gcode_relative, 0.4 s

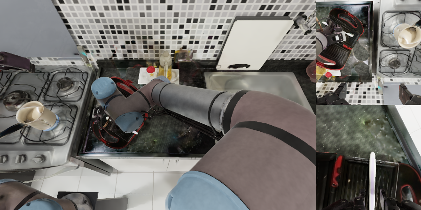R 368 175 220, -1 0 -100, -89 46 0, 28. L 370 386 614, 48 -2 -88, 3 100 0, 88. Camera 74 -4 948, 48 1 -87, 1 -100 -1

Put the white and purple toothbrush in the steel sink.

T1 G91 G1 X0.5 Y0.3 Z-3.9 A0.0 B0.0 C0.0 S28.6
